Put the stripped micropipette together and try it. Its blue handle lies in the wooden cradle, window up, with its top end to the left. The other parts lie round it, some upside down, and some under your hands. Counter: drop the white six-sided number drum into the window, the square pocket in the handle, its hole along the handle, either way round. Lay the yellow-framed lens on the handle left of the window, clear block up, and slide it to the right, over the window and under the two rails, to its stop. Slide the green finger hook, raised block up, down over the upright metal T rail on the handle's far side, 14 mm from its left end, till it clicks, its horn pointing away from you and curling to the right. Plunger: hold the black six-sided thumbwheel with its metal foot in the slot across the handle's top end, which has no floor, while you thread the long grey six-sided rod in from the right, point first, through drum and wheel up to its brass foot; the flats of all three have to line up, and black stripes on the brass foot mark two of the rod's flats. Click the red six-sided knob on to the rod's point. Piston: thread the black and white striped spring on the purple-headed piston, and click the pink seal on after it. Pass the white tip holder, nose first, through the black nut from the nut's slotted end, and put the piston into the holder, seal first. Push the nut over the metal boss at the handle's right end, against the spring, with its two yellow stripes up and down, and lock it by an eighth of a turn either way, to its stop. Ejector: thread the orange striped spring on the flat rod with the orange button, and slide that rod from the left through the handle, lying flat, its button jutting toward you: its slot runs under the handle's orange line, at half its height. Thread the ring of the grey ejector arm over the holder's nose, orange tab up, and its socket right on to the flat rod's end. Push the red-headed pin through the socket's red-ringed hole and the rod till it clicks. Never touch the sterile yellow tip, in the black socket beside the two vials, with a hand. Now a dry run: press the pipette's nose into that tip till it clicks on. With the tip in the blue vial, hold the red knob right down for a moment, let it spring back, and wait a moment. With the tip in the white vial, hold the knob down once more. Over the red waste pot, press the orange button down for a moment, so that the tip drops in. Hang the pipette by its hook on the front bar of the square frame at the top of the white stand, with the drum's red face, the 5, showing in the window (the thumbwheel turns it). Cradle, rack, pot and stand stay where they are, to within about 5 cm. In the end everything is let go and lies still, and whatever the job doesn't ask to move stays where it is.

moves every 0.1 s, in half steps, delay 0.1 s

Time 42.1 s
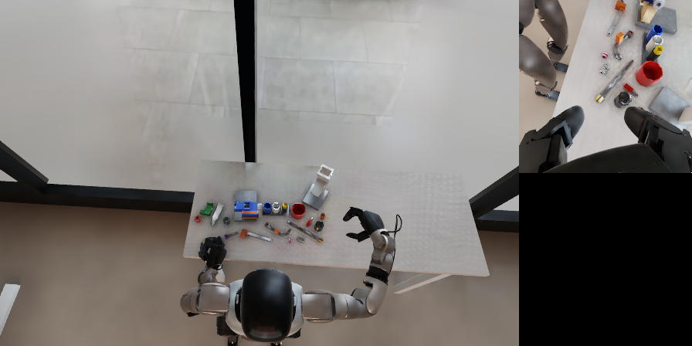C561 R579765342436577503488486598042e581746281 L449804340435527571573498568022e447765283

L525478489479504475512
L522486493470504468510e445452521
L524490493468502466508e453452525
L516494491464500466506
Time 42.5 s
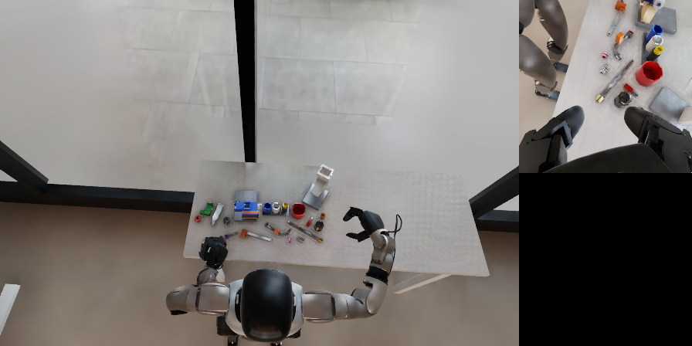C561 R579765342436577503488486598042e581746281 L451800339442545567574496567028e438758284

L508496492464500466505
L506494502466502466505
L506494508468500466505
L501494512468500466505
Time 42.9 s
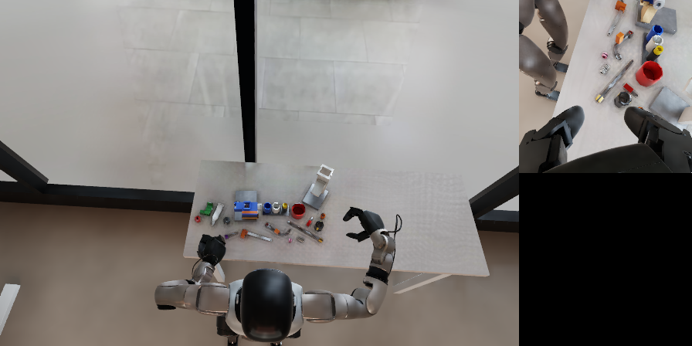C561 R579765342436577503488486598042e581746281 L451799338450566556574498568028e432750286

L501496514468500466505
L499498514468500466505
L501498516470500466505
L499498514470500466505
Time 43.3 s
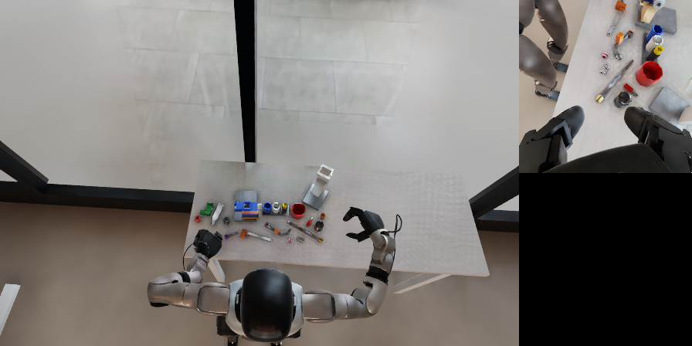C561 R579765342436577503488486598042e581746281 L449799339464584540573498569029e428743288

L499498516470500466505
L495500516470500466505
L497502516470500466505
L495502512470498468505
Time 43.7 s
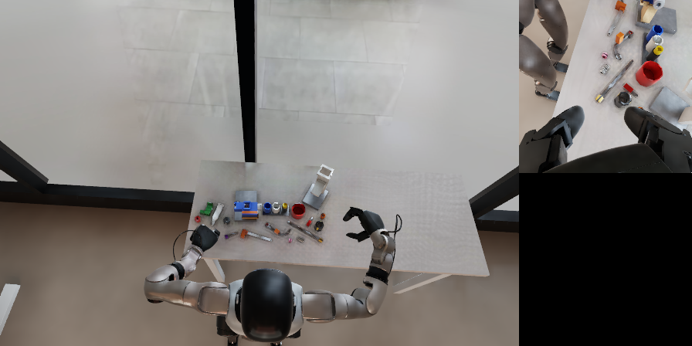C561 R579765342436577503488486598042e581746281 L449801340484597520573498569029e427738291

L495502512472498467500
L497502512472498467500
L499502512472498467500
L499502510472498467500
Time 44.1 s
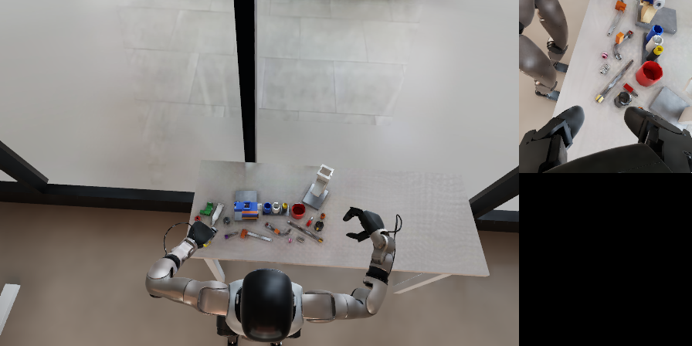C561 R579765342436577503488486598042e581746281 L449802341499600504572498569029e428738294

L496504506470498468500
L494498508481496479500
L492492508493496490500
L496490508
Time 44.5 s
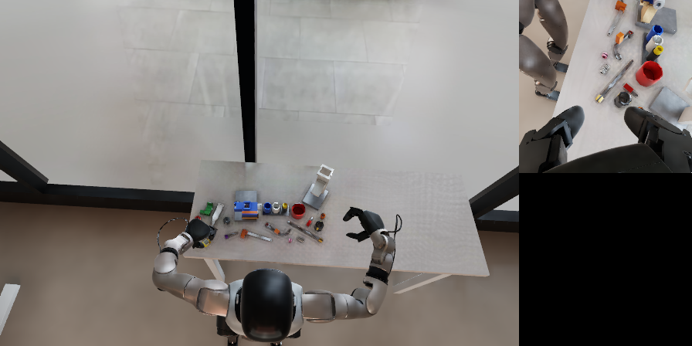C561 R579765342436577503488486598042e581746281 L449804341514598487572499570029e431742299

L499490512
L499490512
L499490512
L499490512
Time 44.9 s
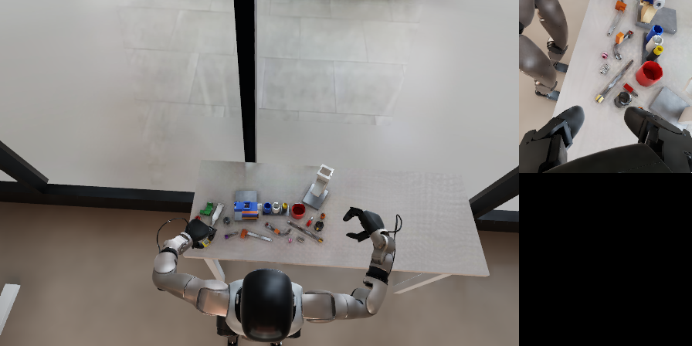C561 R579765342436577503488486598042e581746281 L449804341514598487572499570029e431742299

L499492510
L498494506
L498496502
hold
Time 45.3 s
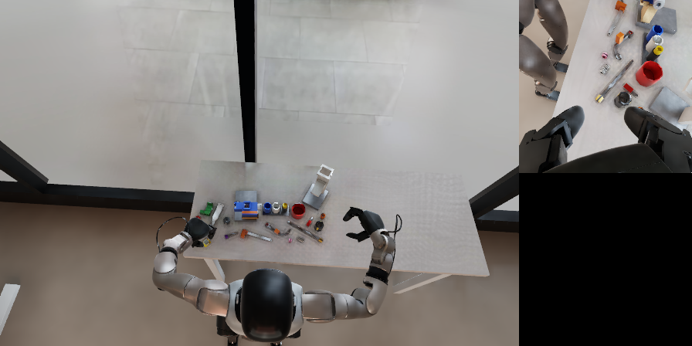C561 R579765342436577503488486598042e581746281 L448803342515598489571497570029e431741299

hold
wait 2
L498510502
L496516502
L492520502
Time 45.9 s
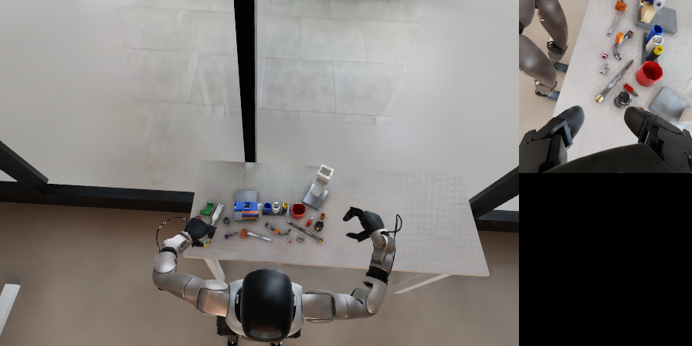C561 R579765342436577503488486598042e581746281 L448803343516598489571496571029e431742299

L494518496498504502500
L496518496
L498520494
L500518494
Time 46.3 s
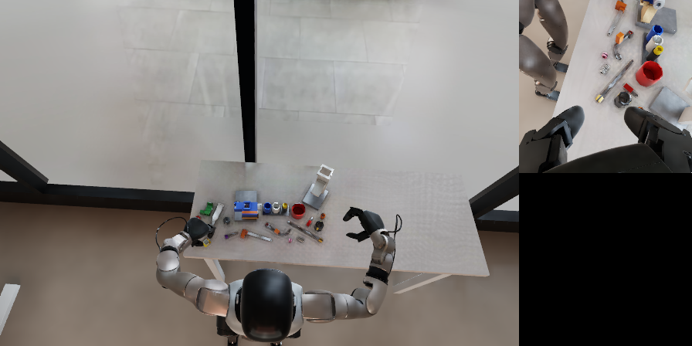C561 R579765342436577503488486598042e581746281 L448806343516598490571496570029e434744301

L500516494
L500512494
L502510494498502500475
L502508494498502500475
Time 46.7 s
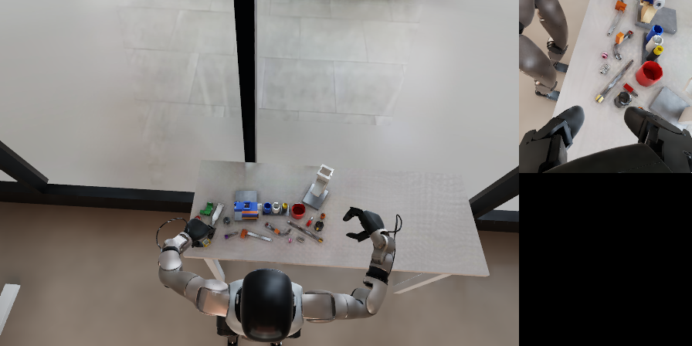C561 R579765342436577503488486598042e581746281 L447807343516598490571496570027e435745302

L502506494498502500485
L502506494496502502493
L502506494496502502493
L502506494496502502493
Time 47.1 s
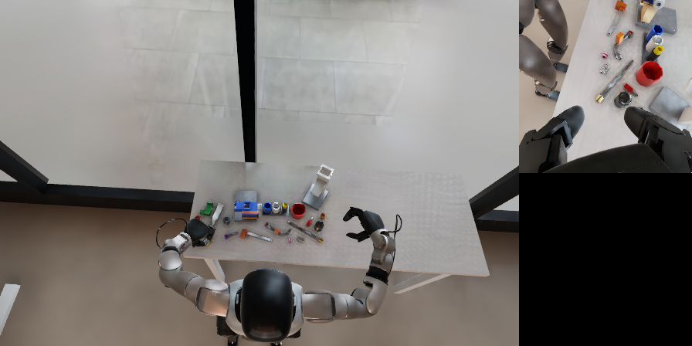C561 R579765342436577503488486598042e581746281 L447807343516598490571496570017e435746302

L502506494
L502506494
L500504496
L502504496
L502504496
L502504496
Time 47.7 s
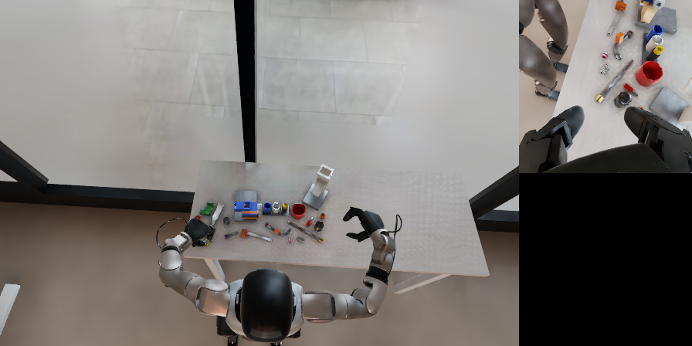C561 R579765342436577503488486598042e581746281 L447807343515598489571496570017e435746302

L500504496
L502504496
L502502496
L502502498
L502502496
L500502496
L500502498
hold
L500502496
L502502498
